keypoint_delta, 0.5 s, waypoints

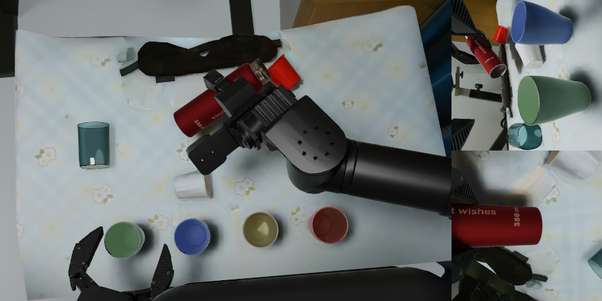R -5 894 244, -23 91 35, -59 -42 69, 60. L -154 835 -10, 22 49 84, -97 -1 26, 108. Camera 1009, 0 99 15, 100 0 0

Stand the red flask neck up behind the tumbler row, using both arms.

R552483450459454590488482494 L548465580570500508535500448
